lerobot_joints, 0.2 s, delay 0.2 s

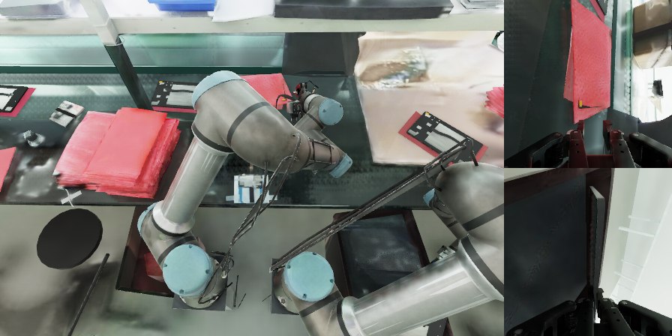R joints -152 -131 -107 -92 78 -118, -23 -513 -61, -59 65 -49, -57 9 81, 6. L joints 41 -52 100 -167 -41 40, 705 -158 99, 77 25 -58, 57 11 81, 30. Camera -117 -23 930, 50 3 -87, 4 -100 -1
{"right_j1.pos": -151.6, "right_j2.pos": -130.6, "right_j3.pos": -107.1, "right_j4.pos": -92.2, "right_j5.pos": 77.6, "right_j6.pos": -118.3, "right_grip.pos": 7, "left_j1.pos": 40.9, "left_j2.pos": -51.7, "left_j3.pos": 100.4, "left_j4.pos": -166.6, "left_j5.pos": -41.3, "left_j6.pos": 39.9, "left_grip.pos": 34}

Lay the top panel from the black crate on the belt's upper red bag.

{"right_j1.pos": -150.6, "right_j2.pos": -124.8, "right_j3.pos": -105.9, "right_j4.pos": -99.2, "right_j5.pos": 78.7, "right_j6.pos": -117.7, "right_grip.pos": 0, "left_j1.pos": 40.9, "left_j2.pos": -51.7, "left_j3.pos": 100.4, "left_j4.pos": -166.6, "left_j5.pos": -41.3, "left_j6.pos": 39.9, "left_grip.pos": 33}
